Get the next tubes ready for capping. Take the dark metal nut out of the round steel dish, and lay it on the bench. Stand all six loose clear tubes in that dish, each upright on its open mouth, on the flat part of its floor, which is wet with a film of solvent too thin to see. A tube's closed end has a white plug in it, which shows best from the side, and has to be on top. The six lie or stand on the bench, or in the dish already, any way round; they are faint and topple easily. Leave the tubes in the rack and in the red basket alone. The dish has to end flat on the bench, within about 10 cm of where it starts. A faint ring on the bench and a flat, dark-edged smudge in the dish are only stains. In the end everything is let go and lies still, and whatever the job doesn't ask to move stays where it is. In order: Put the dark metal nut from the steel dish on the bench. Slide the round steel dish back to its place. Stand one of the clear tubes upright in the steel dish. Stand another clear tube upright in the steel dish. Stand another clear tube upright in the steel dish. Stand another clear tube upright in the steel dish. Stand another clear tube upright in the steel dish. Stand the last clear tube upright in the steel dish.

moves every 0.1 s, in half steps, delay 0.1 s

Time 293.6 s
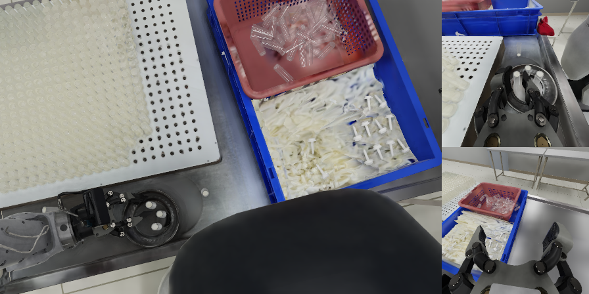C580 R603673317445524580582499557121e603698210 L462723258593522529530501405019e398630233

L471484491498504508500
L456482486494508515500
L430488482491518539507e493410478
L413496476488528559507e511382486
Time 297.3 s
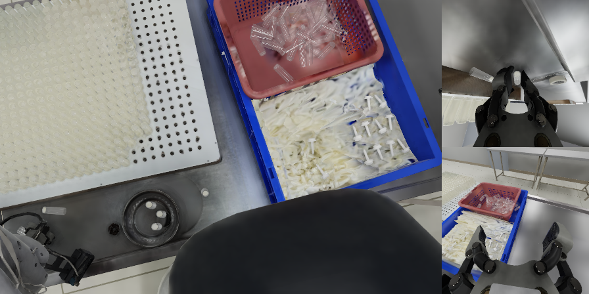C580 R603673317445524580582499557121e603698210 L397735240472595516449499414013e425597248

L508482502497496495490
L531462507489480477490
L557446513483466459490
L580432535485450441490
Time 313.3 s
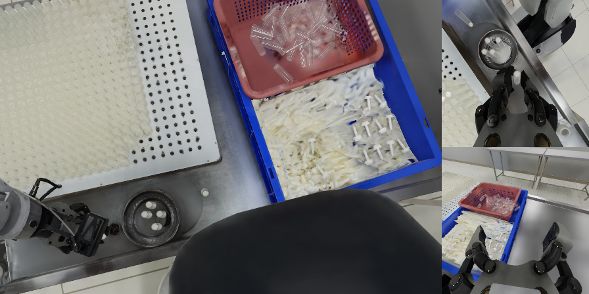C580 R603673317445524580582499557121e603698210 L443715242565574484474502404013e406593227

L575522505497424432490e416626444
L560524497500442447490
L544520496503458462490
L524508501504478481490
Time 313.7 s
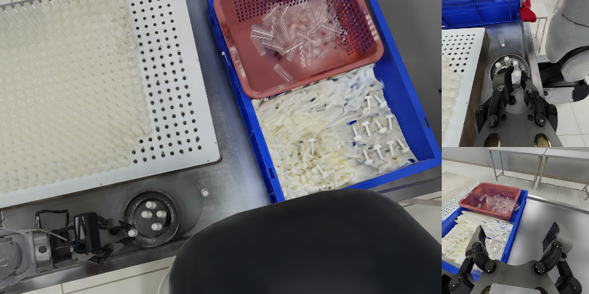C580 R603673317445524580582499557121e603698210 L456718244589540521522502403013e391613218

L507502495499494494490
L502498502
hold
hold
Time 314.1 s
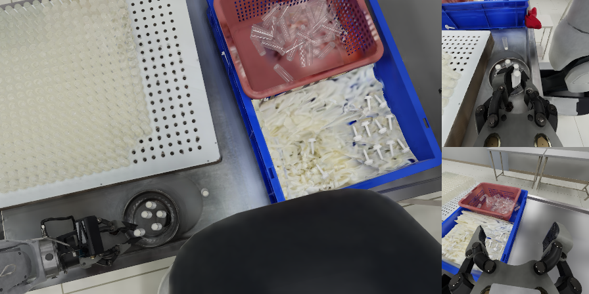C580 R603673317445524580582499557121e603698210 L458719244590535527528501404013e389619215

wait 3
L504502501
L506506501
L510516502
L514524503500502500490
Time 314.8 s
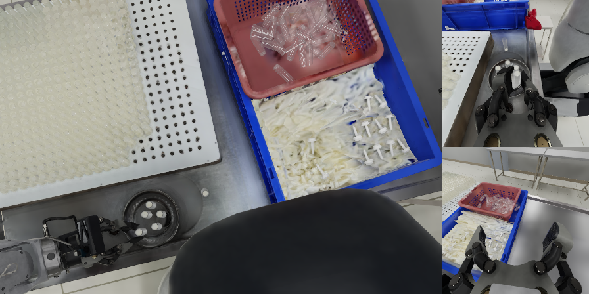C580 R603673317445524580582499557121e603698210 L459719245590534527528501404013e390620216

L512524501
L508522500
L504516499
L502510500
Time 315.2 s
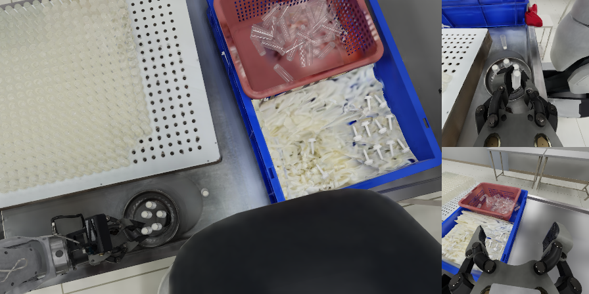C580 R603673317445524580582499557121e603698210 L461723245590534526527501404013e390624219

L500506500
hold
hold
hold
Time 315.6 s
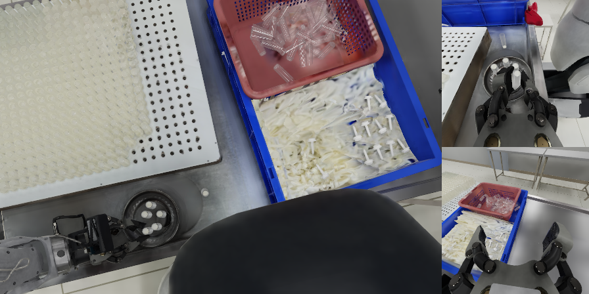C580 R603673317445524580582499557121e603698210 L461724245590534526527501404013e390625219

hold
L500500500500502502514
L500500500500502502507
hold
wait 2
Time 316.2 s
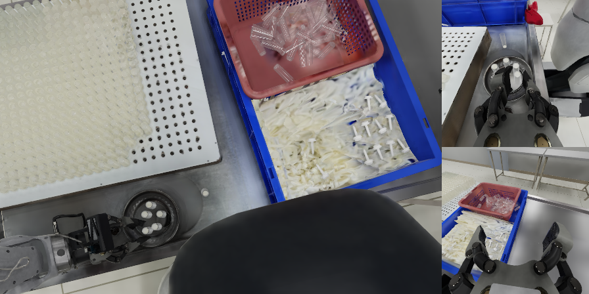C580 R603673317445524580582499557121e603698210 L461724245590535526527501404020e390624219

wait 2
L494494499
L490488498
L482472496
L479460495
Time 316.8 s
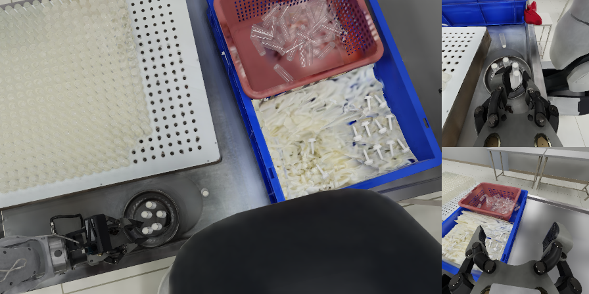C580 R603673317445524580582499557121e603698210 L460723244590535525526501404020e390622218

L499452512499494504506
L523448526498490510506
L563458547497486514500
L588472561496484518500
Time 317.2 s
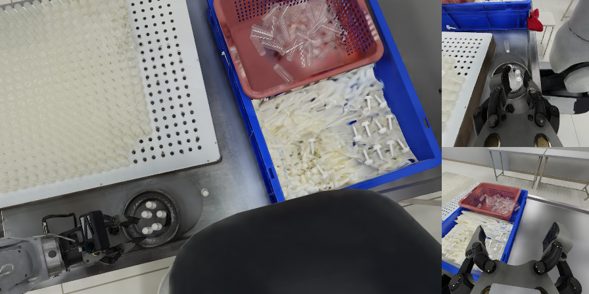C580 R603673317445524580582499557121e603698210 L461715247586541529532500405025e390613215

L601492562497486514500
L598514557496486509500
L572524535495490505500
L551518518496496501500
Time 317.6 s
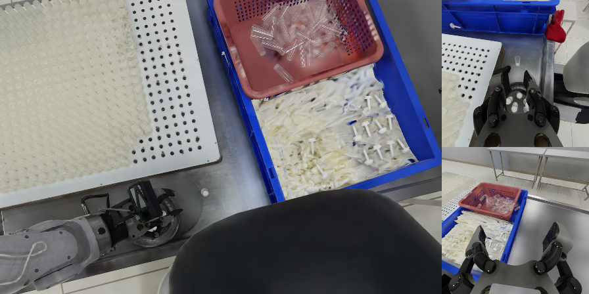C580 R603673317445524580582499557121e603698210 L479715260578551537542502409025e393612222

L522512509
L507504504
hold
hold
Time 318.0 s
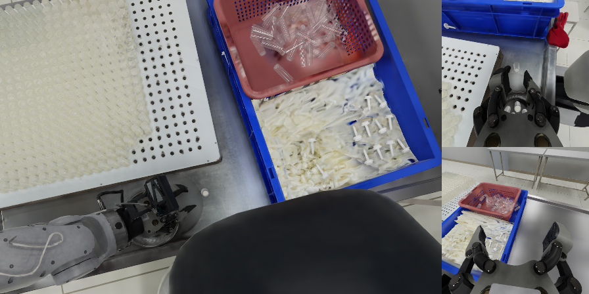C580 R603673317445524580582499557121e603698210 L483717262577552537543500410025e395616226

hold
L505506505
L511512507
L522522511
L529532515
L532532513
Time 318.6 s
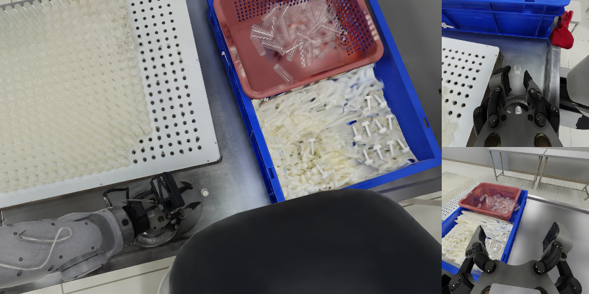C580 R603673317445524580582499557121e603698210 L485719263577552538544500410025e396618229

L530528511
L521520507
L511512505
L503506503
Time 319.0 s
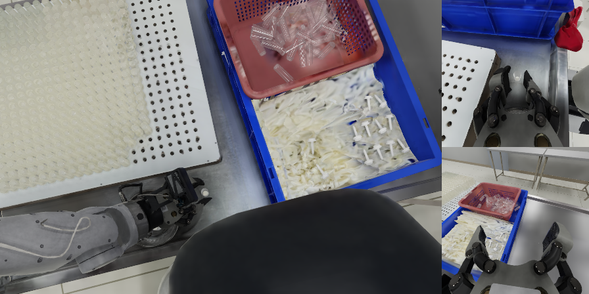C580 R603673317445524580582499557121e603698210 L491725266577552537544500410025e400625235

hold
hold
hold
L500500500502498500482
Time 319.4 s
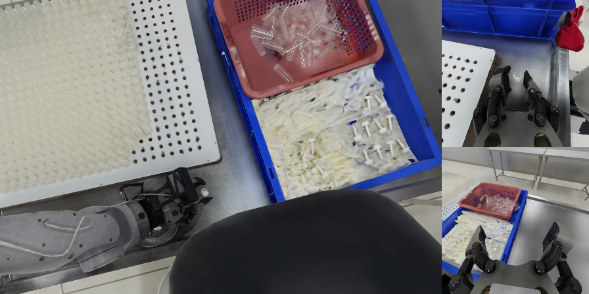C580 R603673317445524580582499557121e603698210 L492726266577552537544500410025e400625236

L500500500502500500482
L501500496498500500490
L500500498500500500494
L500500500500500500494
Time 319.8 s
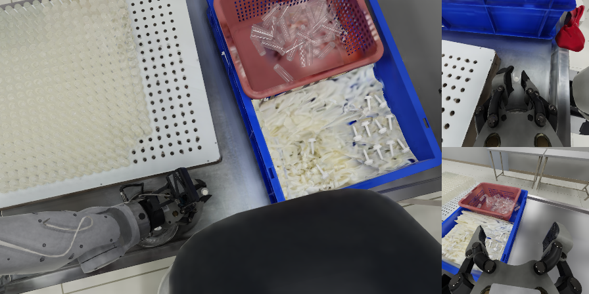C580 R603673317445524580582499557121e603698210 L492726266577552538544500410014e400625236

L500500500500500500494
L496488499500500502490
L494478499
L475448494495504513490
L454428487488506526490
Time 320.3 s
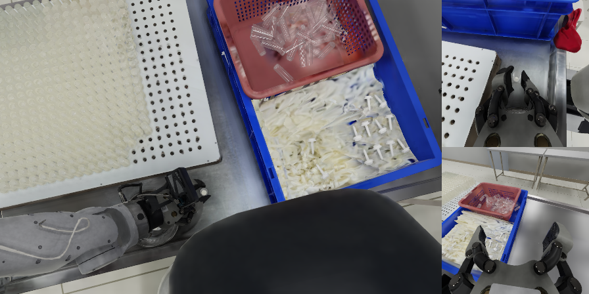C580 R603673317445524580582499557121e603698210 L490723265576555536543500410014e399620233

L430422490488508536490
L413432486484510543490
L390454481481510555490
L372474477481512565490
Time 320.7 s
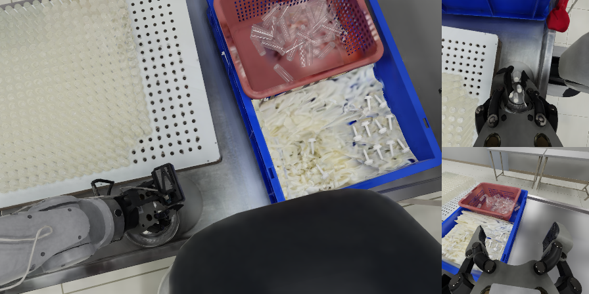C580 R603673317445524580582499557121e603698210 L474711259558579521537498407014e400596222

L367500473480514567490
L367518471483514566490
L368538466484512562490
L373550465483510558490
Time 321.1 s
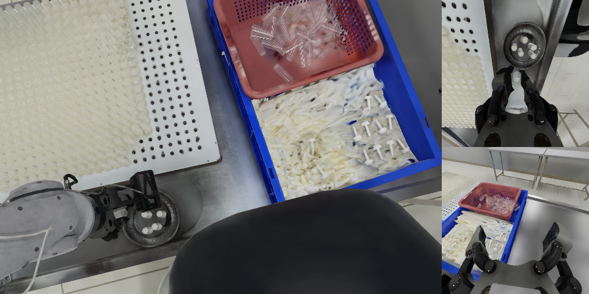C580 R603673317445524580582499557121e603698210 L447713253516599505528500404014e413580222

L374558459483510558490
L376560459485512556490
L385558457484512552490
L390556460486510550490
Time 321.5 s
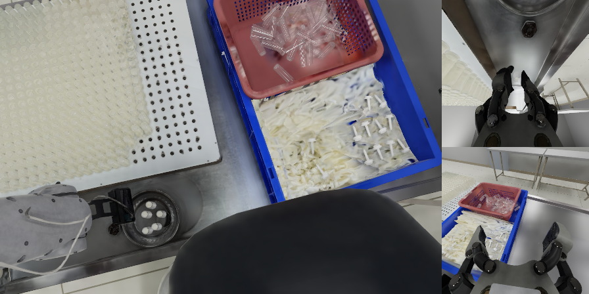C580 R603673317445524580582499557121e603698210 L420724246474596495521501402014e423584237

L423550470490508537490
L454544475491506521490
L480530489496502509490
L493518494
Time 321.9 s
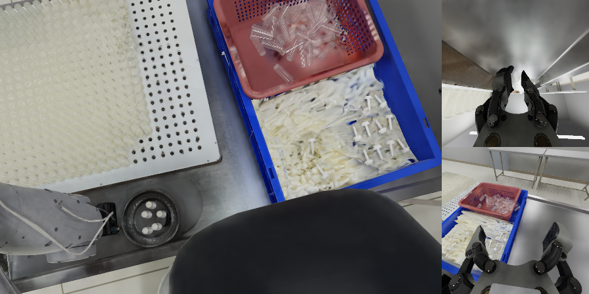C580 R603673317445524580582499557121e603698210 L405733241453588492516499401014e427597249

L500508502
hold
hold
hold
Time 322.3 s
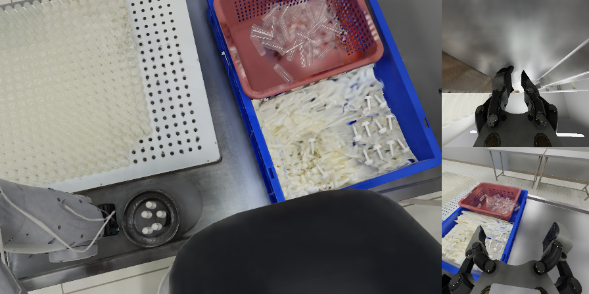C580 R603673317445524580582499557121e603698210 L405734240452587491516499401014e427599251

hold
L500500500500500500514
L500500500500500500511
L500500500500500500508
hold
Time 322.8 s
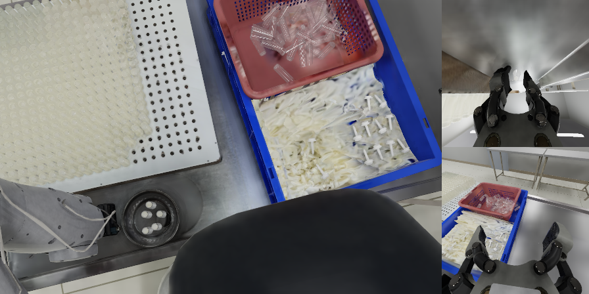C580 R603673317445524580582499557121e603698210 L405734241452587491516499401024e428599251

hold
hold
L498492500500500500510
L498484498500498498510
L495468493505484487506
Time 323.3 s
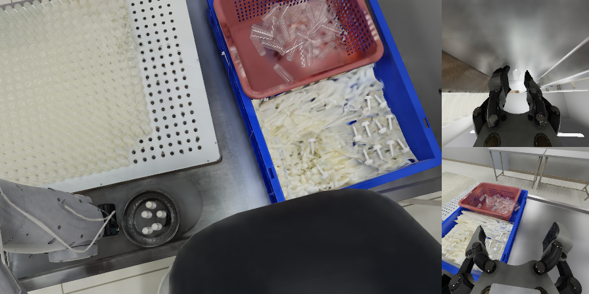C580 R603673317445524580582499557121e603698210 L405733240452587491516499401030e426597249

L492454488508470475500
L483446484517444463494
L480448481525426454494
L475458484526412467500
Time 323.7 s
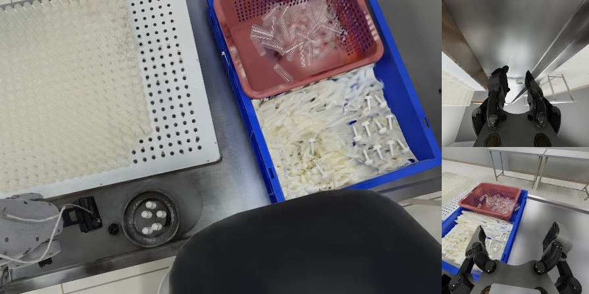C580 R603673317445524580582499557121e603698210 L404725236476596487544498410030e417586234

L474468488523406481500
L482482490514402491500
L484490488505398497500
L486494491502400500500
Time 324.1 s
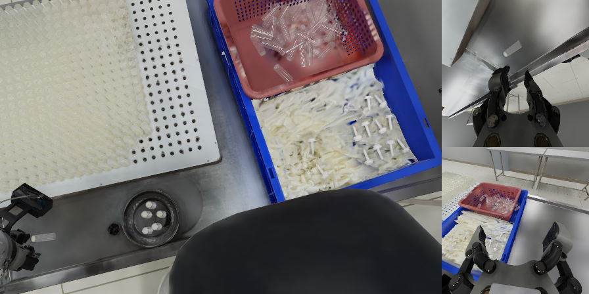C580 R603673317445524580582499557121e603698210 L400720232497599490592499461028e408580215

L484494490502400500500
L486496491500398500500
L487496493498398500500
L493502505493400494500
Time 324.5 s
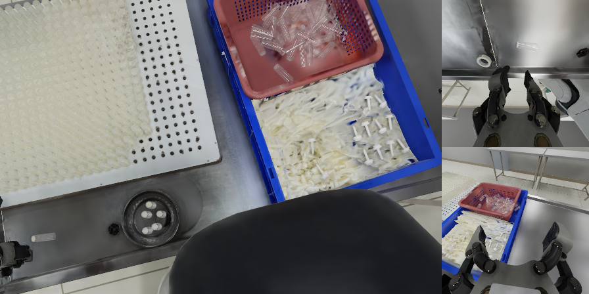C580 R603673317445524580582499557121e603698210 L398719230504599490593500536028e404582208

L495508513490400490500
L498514526491402486500
L502518529492402482500
L501518531494408480500
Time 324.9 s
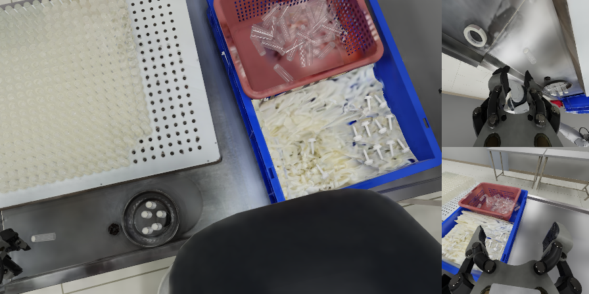C580 R603673317445524580582499557121e603698210 L398721232520598491543500590028e397588202

L498516528499412479500
L497512522501436486500
L495510511500460492500
L498504508501482496500
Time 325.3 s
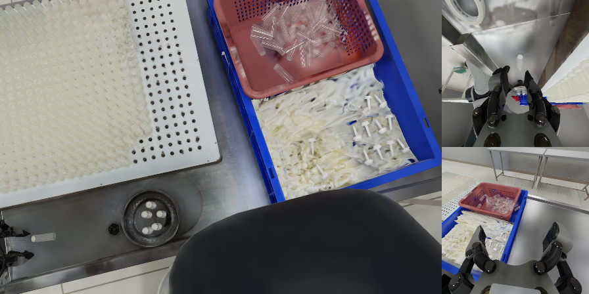C580 R603673317445524580582499557121e603698210 L398723237533594503492500600028e392595196

hold
hold
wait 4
L500508500
L500514500
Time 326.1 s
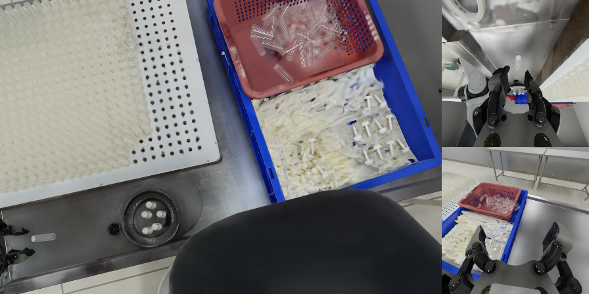C580 R603673317445524580582499557121e603698210 L398724238534594506485499599028e392597194

L502530502500504500500
L501542504
L502542502498504500500
L502538500500506500500
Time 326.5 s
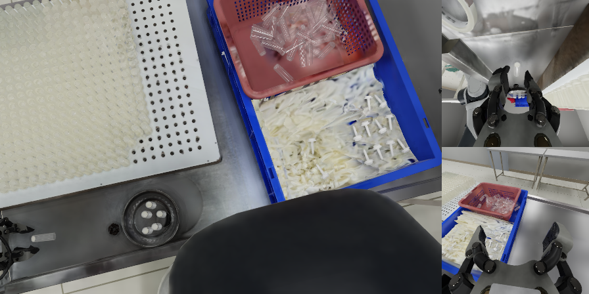C580 R603673317445524580582499557121e603698210 L398729239534594506486499599028e389602194

L502526502
L502516500
L498508500
L498504498
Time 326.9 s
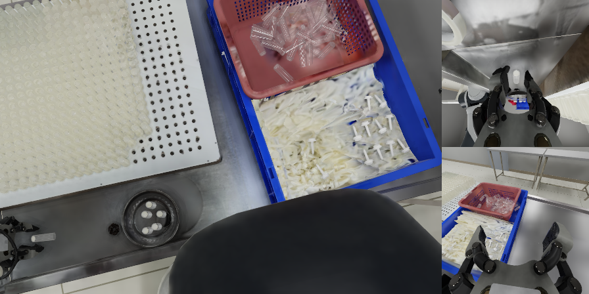C580 R603673317445524580582499557121e603698210 L399734239534594505488499599028e387608193

hold
hold
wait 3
L500500500498500500479
L500500500498500500479
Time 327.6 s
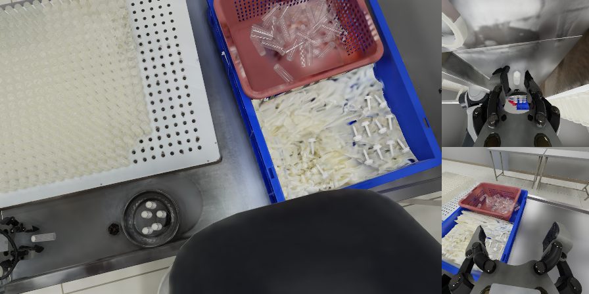C580 R603673317445524580582499557121e603698210 L398735239534594505488499599024e387609193

L502500500500500500488
L502500500500500500495
L502500500500500500495
L500500500500500500495
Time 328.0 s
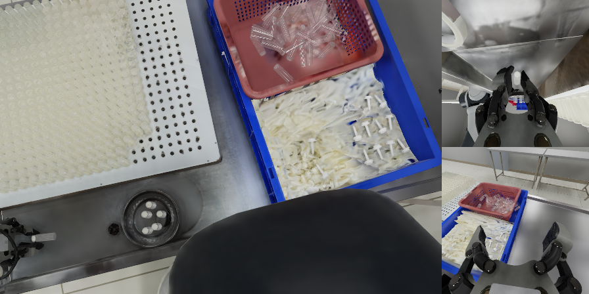C580 R603673317445524580582499557121e603698210 L398735239534594505488499599013e387609194

L500492498500502502490
L502484498499504504490
L508474494500524518490
L513468489501542531490
